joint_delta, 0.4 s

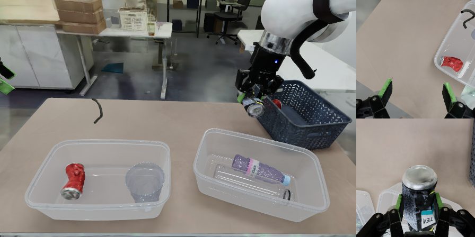R joints 24 -10 -8 -126 9 118 12, 475 -231 186, -1 16 -99, 6 -98 -16, 56. L joints -27 -48 35 -142 -3 113 64, 388 419 270, 17 -47 -87, -88 -47 8, 83. Camera -94 20 545, 79 -4 -61, -2 -100 4

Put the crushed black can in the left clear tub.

R556482562462565551563459 L500500500500500500500501
